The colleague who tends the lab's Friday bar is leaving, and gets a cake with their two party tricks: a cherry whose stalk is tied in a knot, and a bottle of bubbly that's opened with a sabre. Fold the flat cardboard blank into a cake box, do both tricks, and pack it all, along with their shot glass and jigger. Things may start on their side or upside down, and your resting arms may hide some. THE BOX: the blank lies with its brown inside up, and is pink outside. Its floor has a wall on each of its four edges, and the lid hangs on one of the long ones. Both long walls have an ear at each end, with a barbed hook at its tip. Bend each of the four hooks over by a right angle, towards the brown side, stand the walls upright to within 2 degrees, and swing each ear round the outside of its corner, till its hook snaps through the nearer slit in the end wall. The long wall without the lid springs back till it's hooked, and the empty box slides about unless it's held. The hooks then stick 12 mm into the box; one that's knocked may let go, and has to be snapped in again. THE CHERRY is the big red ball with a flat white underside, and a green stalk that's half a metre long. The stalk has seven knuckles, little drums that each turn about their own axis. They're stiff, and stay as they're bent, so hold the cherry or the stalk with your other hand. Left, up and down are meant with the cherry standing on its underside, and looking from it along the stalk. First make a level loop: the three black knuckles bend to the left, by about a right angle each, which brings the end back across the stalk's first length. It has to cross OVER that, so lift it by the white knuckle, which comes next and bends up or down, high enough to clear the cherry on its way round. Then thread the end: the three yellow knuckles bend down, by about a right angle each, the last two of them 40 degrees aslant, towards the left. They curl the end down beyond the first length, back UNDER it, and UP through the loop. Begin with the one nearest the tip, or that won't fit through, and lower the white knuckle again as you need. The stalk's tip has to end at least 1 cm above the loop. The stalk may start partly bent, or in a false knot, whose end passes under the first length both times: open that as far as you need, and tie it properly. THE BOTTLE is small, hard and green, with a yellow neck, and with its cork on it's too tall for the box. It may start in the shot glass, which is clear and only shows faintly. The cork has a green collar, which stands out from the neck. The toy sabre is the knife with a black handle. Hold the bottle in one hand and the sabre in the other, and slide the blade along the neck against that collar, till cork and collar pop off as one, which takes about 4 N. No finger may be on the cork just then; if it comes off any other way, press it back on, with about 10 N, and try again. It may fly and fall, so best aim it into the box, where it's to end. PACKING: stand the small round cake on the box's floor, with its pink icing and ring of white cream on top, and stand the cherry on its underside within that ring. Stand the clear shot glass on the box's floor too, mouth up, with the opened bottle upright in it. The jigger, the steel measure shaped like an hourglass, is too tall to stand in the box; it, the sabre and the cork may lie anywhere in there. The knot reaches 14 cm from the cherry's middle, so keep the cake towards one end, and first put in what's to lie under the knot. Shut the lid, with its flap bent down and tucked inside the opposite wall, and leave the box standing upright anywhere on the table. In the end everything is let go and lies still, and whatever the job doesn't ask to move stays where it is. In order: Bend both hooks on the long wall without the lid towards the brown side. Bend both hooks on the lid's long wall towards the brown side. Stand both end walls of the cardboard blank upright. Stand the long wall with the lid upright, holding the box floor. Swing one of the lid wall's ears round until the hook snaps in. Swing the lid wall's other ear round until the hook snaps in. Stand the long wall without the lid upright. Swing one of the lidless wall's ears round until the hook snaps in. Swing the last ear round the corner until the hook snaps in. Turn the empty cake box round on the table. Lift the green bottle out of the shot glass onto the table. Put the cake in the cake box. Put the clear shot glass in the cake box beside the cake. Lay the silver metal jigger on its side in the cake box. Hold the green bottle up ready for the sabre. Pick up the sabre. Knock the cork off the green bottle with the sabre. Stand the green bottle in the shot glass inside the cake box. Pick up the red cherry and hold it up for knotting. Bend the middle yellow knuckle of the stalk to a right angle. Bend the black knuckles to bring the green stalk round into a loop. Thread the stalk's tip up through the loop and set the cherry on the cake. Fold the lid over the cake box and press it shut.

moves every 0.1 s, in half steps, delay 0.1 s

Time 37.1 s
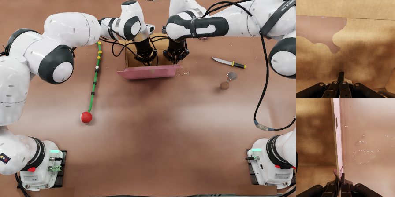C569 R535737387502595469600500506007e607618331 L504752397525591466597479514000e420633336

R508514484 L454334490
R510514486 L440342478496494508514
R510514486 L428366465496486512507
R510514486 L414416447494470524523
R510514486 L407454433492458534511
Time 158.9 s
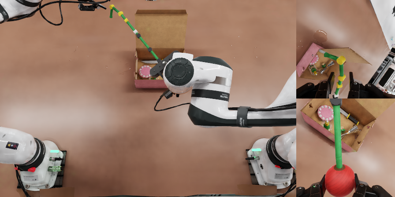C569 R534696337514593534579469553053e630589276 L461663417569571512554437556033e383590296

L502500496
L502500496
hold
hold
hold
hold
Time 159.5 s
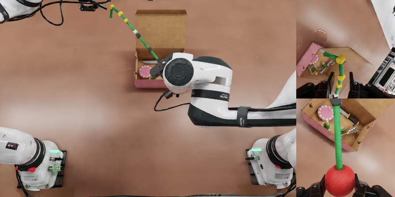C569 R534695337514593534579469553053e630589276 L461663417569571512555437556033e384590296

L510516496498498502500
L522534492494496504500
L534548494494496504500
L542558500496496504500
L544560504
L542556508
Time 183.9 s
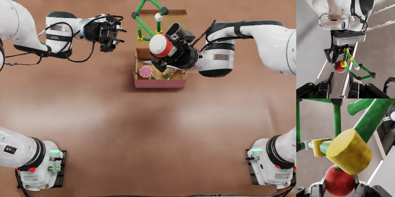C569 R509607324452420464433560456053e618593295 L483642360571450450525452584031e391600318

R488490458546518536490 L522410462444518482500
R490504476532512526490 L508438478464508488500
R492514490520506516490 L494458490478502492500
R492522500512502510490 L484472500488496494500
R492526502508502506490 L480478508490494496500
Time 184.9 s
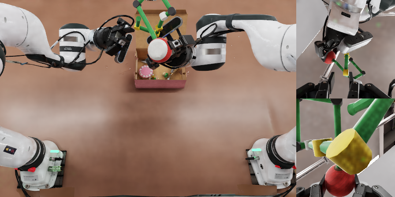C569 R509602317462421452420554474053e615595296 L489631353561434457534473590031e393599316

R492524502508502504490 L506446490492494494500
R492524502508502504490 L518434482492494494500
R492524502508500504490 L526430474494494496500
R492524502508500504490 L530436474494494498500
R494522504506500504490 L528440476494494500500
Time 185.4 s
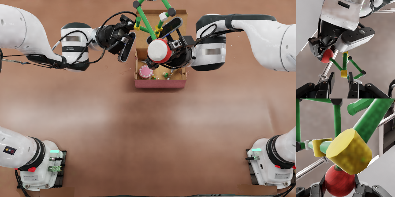C569 R508603317462421452420554475053e615595297 L493623350559432457534473590031e393598312

R496518504506500504490 L514456488494494500500
R496516504506500504490 L502472498494492500500
R498514504506500504490 L494484506494492498500
R498514504506500504490 L490488512494492498500
R498514504506500504490 L490490512494492498500
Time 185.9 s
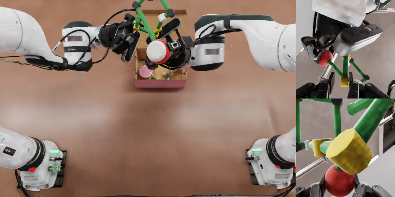C569 R508603317462421451420554475053e614595297 L496619347560432457535473590031e393596308

R498514504506500504490 L490488512494492498500
R498514504506500504490 L492488512494492498500
R498516504 L492488512494492498500
R498516504 L490488512494492498500
R498514504 L490488512494492498500
R498512504 L490488512494492498500
R498510502 L490488512494492498500
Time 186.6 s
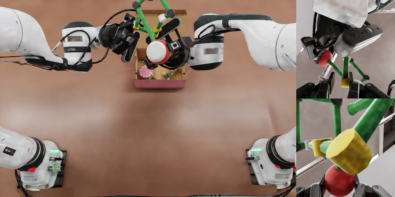C569 R508604317463421451419554475053e613596298 L496619347560432457535473590031e393595307

R498508502 L490488512494492498500
R498508502 L492488508494494498500
R498508502 L492492504
R498508502 L494494502
R498508502 L496496502
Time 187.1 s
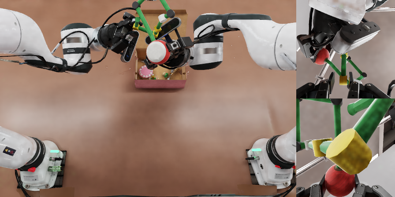C569 R508605317463422450419554476053e613596298 L496618348560431461532475592031e392595306

R500504500 L498496504
L498496504
L498498504
L498498504
L498498502
L498498502500500500469
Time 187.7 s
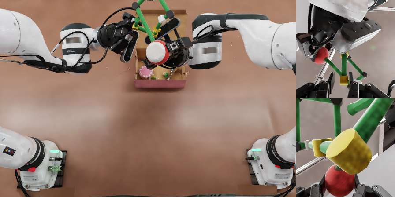C569 R508606318464422449419553476053e612596299 L495618348560430461531476592031e392595306

L498498502500500500469
L498498502500500500470
L498498502500500500486
L498498502500500500486
L498498502500500500486
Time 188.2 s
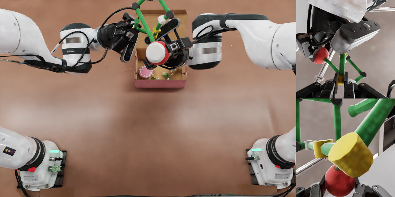C569 R508606317464422449419553476053e612596299 L495618348560430461531476592014e392595306

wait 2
R496506508502502486490 L486500502496494504490
R490514514506504472490 L474504502492490508490
R480526526512506450490 L454508502484482516490
R478532536517508434490 L438510497478476520490
R480536544519510420490 L440516502470472528490
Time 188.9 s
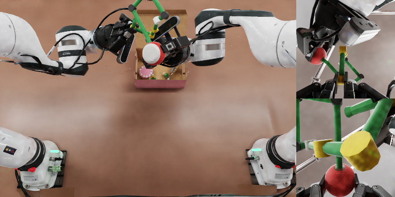C569 R504610320452431446426565481053e615595298 L493619350565431468527482594014e390593301

R484538548521512412490 L444520504464470532490
R484540550521514406490 L456522512460474536490
R482542550521514406490 L462518516456478536490
R476546550521516404490 L468512526456484536490
R470550548521514406490 L474508534456488534490
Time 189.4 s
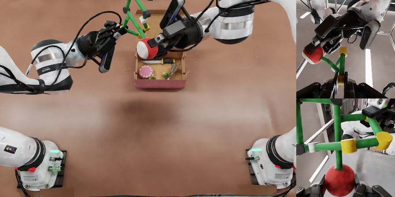C569 R500619330421478444473596500053e630590291 L486625354582443497511510599014e382588278

R464548544521512408490 L476506540460492532490
R462548544521512408490 L478504546462494528490
R464548544519512412490 L478502550466494524490
R464546542517512418490 L480502550468496524490
R464542536513510432490 L482500546474500520490
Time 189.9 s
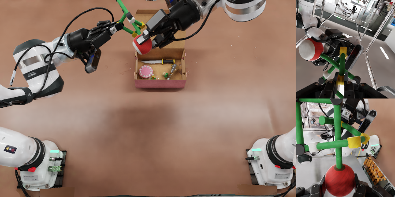C569 R496630340422542454538591519053e632589288 L482629362592465516499539592014e376590260

R466540534508508442490 L482500546480500520490
R472528524502506464490 L486496536490502512490
R480516516496504478490 L492494528496502508490
R488508508494502490490 L498492518
R492506502492502492490 L504490512502504504490
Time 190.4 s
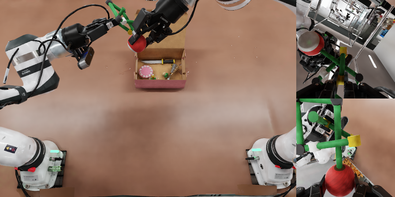C569 R492634344432561460557579523053e626591290 L479630367594473520495548588014e375590256

R494504498492502494490 L506488508504504504490
R494502498492502494490 L506488508504504504490
R494502498492502494490 L506488506504504504490
R494502498492502494490 L506488506504506504490
R494502496492502494490 L506488506504506504490
R494502496492502494490 L506488506504506504490
R494502496492502494490 L506488506504506502490
R494502496494502494490 L506488506504504502490
R494504496494502494490 L506488506504504502490
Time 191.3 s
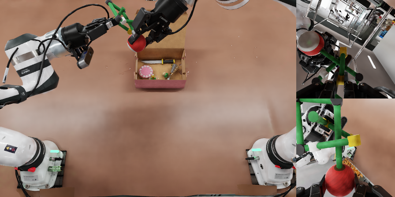C569 R492634344432562460558578522053e626591291 L479630367594474520494548587014e375590256

R496506498494500496490 L506490506
R496506498494500496490 L506490506
R496506498494500496490 L506490506
R496506496494500496490 L506490504
R496506496494500496490 L506490504
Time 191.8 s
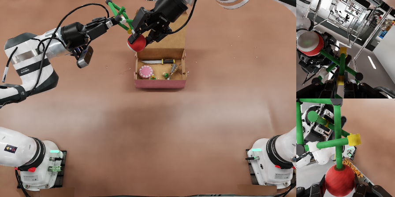C569 R492634344432562461558578522053e626591291 L479630367595475520494548588014e375590256

R496508496494500496490 L506492504
R496510496494500496490 L506494504
R496510496494500496490 L506496502
R496512496494500496490 L506496502
R498512496494500496490 L506498502
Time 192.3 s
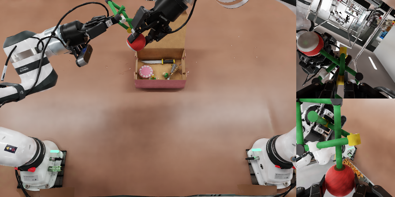C569 R492633344432562461558578522053e626591291 L479629368595475519495547588014e375590256

R498512496494500496490 L506498502
R498512496494500496490 L506498502
R496512494494500496490 L504500502500500500517
R496512494494500496490 L500500500500500500517
R496512494494498496490 L500500498500500500517
R496510496494500496490 L500502496500500500508
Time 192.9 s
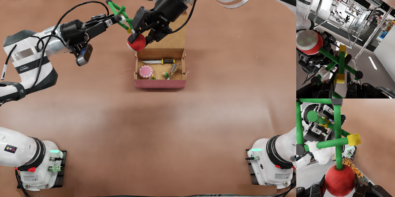C569 R492634344432562460559578521053e626591291 L479628368595475519495547588027e375590257

R496506500 L504506492
R494502502 L506508490
R494502500 L492512486
R494502500 L478516484
R494502502 L462520480
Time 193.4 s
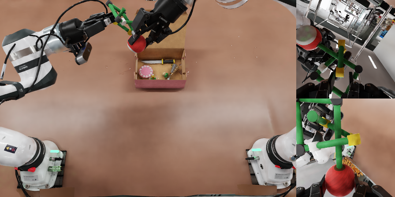C569 R492635344433562459559578521053e625591291 L478628369595475520494546588031e375590257

R494502502 L450524474
R494502502 L432526465
R494500502 L418528459
R494500500 L440550504508502504500
R494500502 L468572548516504510500
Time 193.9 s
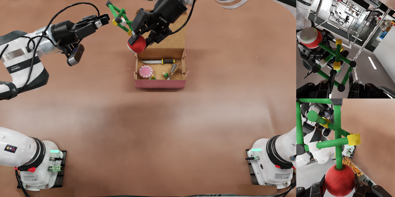C569 R492635343433562459560578520053e625591291 L469632370595475519495547588031e374590259

R496500502 L497592596524508514506
R496498504 L519608638528510514506
R498534520492522490490 L533616666530512514508
R500568538486544478490 L539620680530512514500
R502600552484562470490 L541620678530512514505
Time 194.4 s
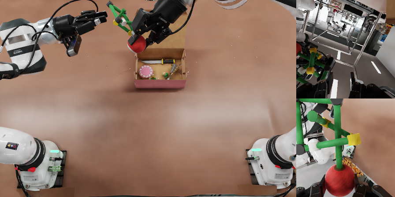C569 R492636345433563461563576516053e625591291 L466646387598483513493535594038e378589282

R504618554482568466490 L539616670532514512500
R508622550482572466490 L537614656534514512500
R512620550482572466490 L535614648534514512500
R512618552482574466490 L533624632534514512500
R512616554482574466490 L531632622536514512500
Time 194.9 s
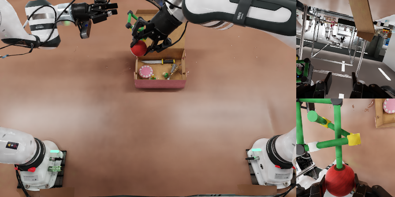C569 R492657355437575481577559477053e624591291 L471669418600493505496518598042e384601320

R512616558482574466490 L547614590530512510500
R510618558482572468490 L563590563524510506500
R508618560482572468490 L560548530516508502500
R506618560482572468490 L548516508512506500500
R504618560482572468490 L532494496510504500500
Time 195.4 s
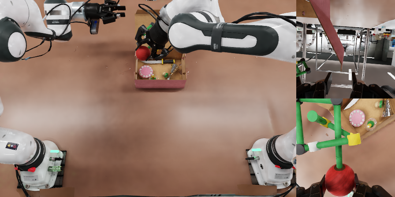C569 R495680365452588498568535436053e618594294 L477689433600500499501506600042e389618339

R498614560482572468490 L518486492508502498500
R493612562484572468490 L512486490506500498500
R491612562484572468490 L512490488
R494612560482570466490 L512490488
R494612560482570464490 L512490488
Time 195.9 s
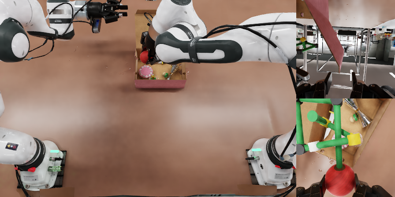C569 R498702376474597504535513407053e606601302 L478689434600501498502504600042e390619340

R493612562482570464490 L512490486
R491612562484570464490 L512490486
R488578548490548474490 L512490486
R484546532496526484490 L512490486
R484514516500508492490 L512490486
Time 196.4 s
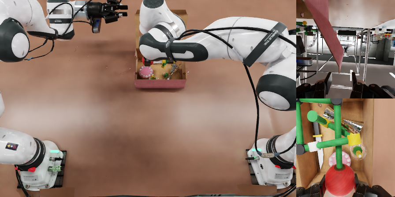C569 R499723386496600498493497400053e591615311 L478689434600500498502504600042e390619340

R490494504 L510490488
R496488498 L506492490
R498490496 L500492492
R500494496 L496492494
R502496496 L494494496
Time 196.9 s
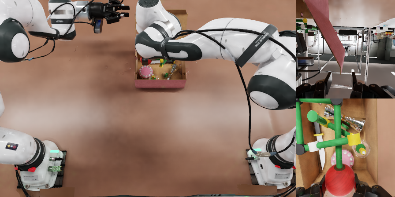C569 R498723387497600498492497400053e588619313 L480689433600500498502502600042e390619340

R502496496 L494494496
R500524498502496496490 L494494496
R498552498502492496490 L494492496
R498576500502490496490 L494492496
R494590502502490498490 L494492494
R492588502504490500490 L496492494
R492580500504492502490 L496494494
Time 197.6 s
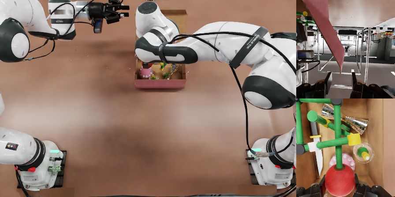C569 R499734387499600497494497400053e586622315 L480689434600500498502502600042e390619340

R494564498504492502490 L496494494
R496552496502494502490 L496494494
R498532496502494502490 L496494494
R498516496502494502490 L496494494
R496506496502494504490 L496494494
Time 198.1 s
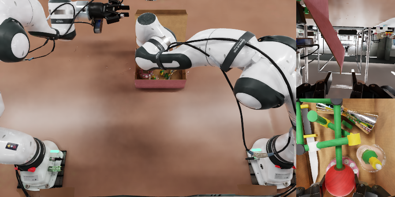C569 R499744387500600498494498400053e583626316 L480688433600500498502502600042e390619340

R496500496502494504490 L496494496
R496500494500494504490 L496496498
R498500494500494502490
R498500494500494502490
R498500494500494502490
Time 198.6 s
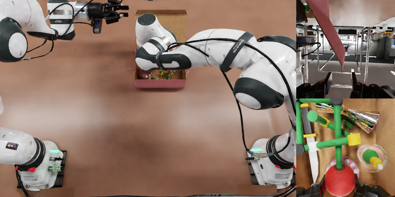C569 R498744387499600498494498400053e583627316 L479688433600500498502502600042e389618339

R498500494500494502490
R496512490500498504490
R494522488500502504490
R496522490
R498518492 L502500502
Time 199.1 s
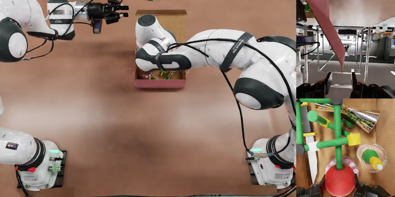C569 R498745386499600498495498400053e583627316 L479688433600500498502502600042e389618339

R498512494498502502516
R496506494498502502516
R496506494498502502516
R496506496498502502510
R498486494
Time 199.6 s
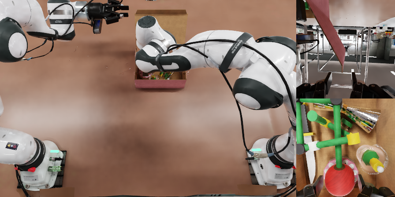C569 R498746386499600498495498400069e583627316 L480688433600500498502502600042e389618339

R498466494
R498434494
R500406492
R506378490
R510362490
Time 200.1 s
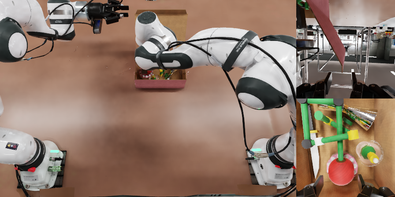C569 R496738387497600499495499400069e585624315 L480688433600500498502502600042e389618339

R560386496
R608416503
R656446507
R688460504
R698460502 L520500498502500500500
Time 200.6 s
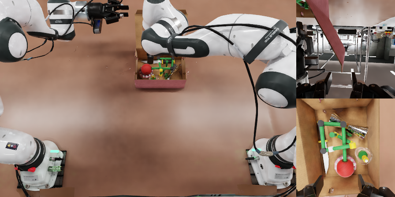C569 R507720389497600498493497400069e594613312 L480688433600499498502502600042e389618339

R696456496 L538498496504500500500
R692454492 L556498494
R688454490 L566498493506502500500
R686454492 L570498493506502502500
R684456494 L570498497506502502500
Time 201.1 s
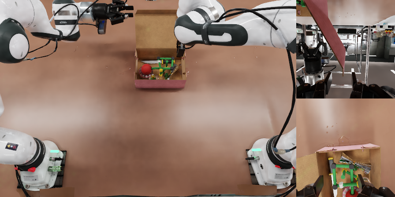C569 R541712393498600497493497400069e611599306 L486687431600499499501500600042e391618339

R684456496 L550500500
R682456495 L530502504
R680456493 L512504508
R678456491 L504504510
R670458489 L502504510
